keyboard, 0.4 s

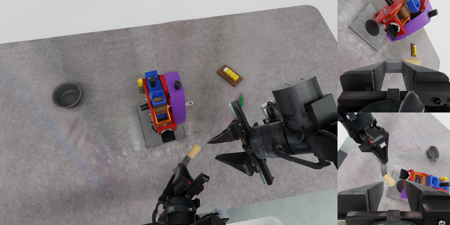R 98 446 105, -69 72 3, -44 -46 77, 35. L 26 525 71, 5 56 83, 50 -73 47, 25. Camera 748, 0 92 39, 100 0 0

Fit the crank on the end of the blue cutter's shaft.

R> a16 f17 w2 L> a3 r19 w4 e7 j14 x25
